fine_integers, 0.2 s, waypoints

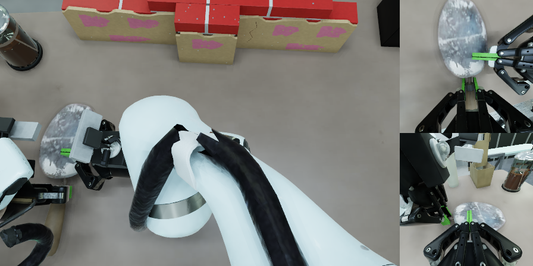R 440 248 52, 17 91 -38, 98 -19 -2, 0. L 371 273 33, 12 -20 -97, -10 -98 19, 23. Camera 300 5 650, 27 0 -96, -5 -100 -1
44037,24839,5201,-16645,-13501,-10911,0,37063,27283,3306,29361,-1237,1851,2321

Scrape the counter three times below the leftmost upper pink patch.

44259,25228,5001,-16640,-13491,-10949,43,37064,27297,3264,29364,-1168,1910,16
